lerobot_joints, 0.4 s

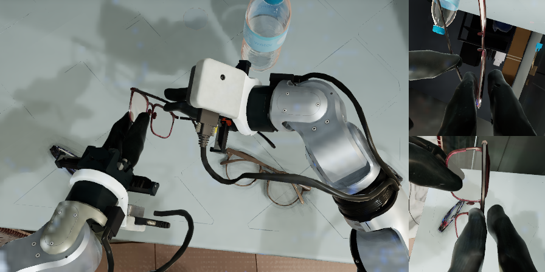R joints -76 -21 26 22 21 47 54, 382 64 255, 31 87 -40, 95 -27 15, 2. L joints -41 57 -7 -21 65 -44 -46, 359 109 257, 86 -38 -36, 28 91 -29, 8. Camera 158 48 847, 29 -3 -96, -9 -100 0
{"right_j1.pos": -76.4, "right_j2.pos": -21.4, "right_j3.pos": 26.2, "right_j4.pos": 22.0, "right_j5.pos": 21.2, "right_j6.pos": 47.1, "right_j7.pos": 54.0, "right_grip.pos": 3, "left_j1.pos": -40.5, "left_j2.pos": 57.2, "left_j3.pos": -7.0, "left_j4.pos": -21.3, "left_j5.pos": 65.1, "left_j6.pos": -44.0, "left_j7.pos": -45.5, "left_grip.pos": 11}

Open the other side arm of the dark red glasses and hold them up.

{"right_j1.pos": -83.6, "right_j2.pos": -22.8, "right_j3.pos": 31.1, "right_j4.pos": 19.7, "right_j5.pos": 20.1, "right_j6.pos": 57.5, "right_j7.pos": 56.3, "right_grip.pos": 0, "left_j1.pos": -43.4, "left_j2.pos": 60.5, "left_j3.pos": -12.1, "left_j4.pos": -28.9, "left_j5.pos": 73.1, "left_j6.pos": -47.9, "left_j7.pos": -52.9, "left_grip.pos": 0}
